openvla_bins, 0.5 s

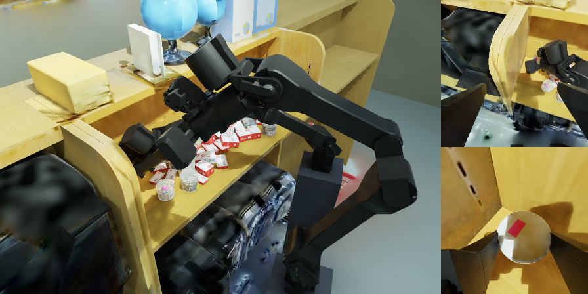R -304 97 945, -77 46 44, 11 -59 80, 52. L -96 -11 604, -72 35 59, 35 -55 76, 86. Camera 697, 0 -80 -60

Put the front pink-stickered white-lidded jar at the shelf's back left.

124 131 133 128 128 128 137 128 128 128 128 128 128 255
